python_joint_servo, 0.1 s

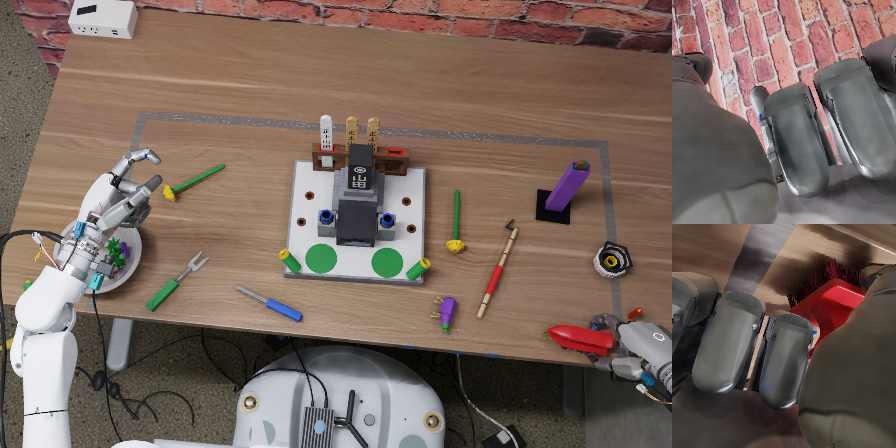R joints -91 -58 21 -66 -21 52 10, 346 -477 11, 7 49 -87, -99 14 0, 41, tips -27 -139 241, -25 -189 241, -2 -142 143, 18 -144 136, 36 -150 126. L joints 82 27 -29 -115 -40 7 -30, 482 332 321, 37 -91 17, 89 29 -35, 35, tips -48 141 232, -46 183 232, -14 143 136, 7 145 130, 26 151 122. Camera -9 -10 1352, 38 4 -92, 10 -100 0
right.servo_j([-1.586, -1.013, 0.371, -1.149, -0.372, 0.900, 0.176])
right.gripper.move(0.041)
right.move_thumb(-0.027, -0.139, 0.241)
right.move_index(-0.025, -0.189, 0.241)
right.move_middle(-0.002, -0.142, 0.143)
right.move_ring(0.018, -0.144, 0.136)
right.move_little(0.036, -0.150, 0.126)
left.servo_j([1.431, 0.470, -0.508, -2.004, -0.694, 0.117, -0.521])
left.gripper.move(0.035)
left.move_thumb(-0.048, 0.141, 0.232)
left.move_index(-0.046, 0.183, 0.232)
left.move_middle(-0.014, 0.143, 0.136)
left.move_ring(0.007, 0.145, 0.130)
left.move_little(0.026, 0.151, 0.122)

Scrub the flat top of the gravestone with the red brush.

right.servo_j([-1.651, -1.020, 0.431, -1.209, -0.328, 0.875, 0.212])
right.gripper.move(0.028)
left.gripper.move(0.036)
left.move_thumb(-0.047, 0.142, 0.232)
left.move_little(0.026, 0.152, 0.122)
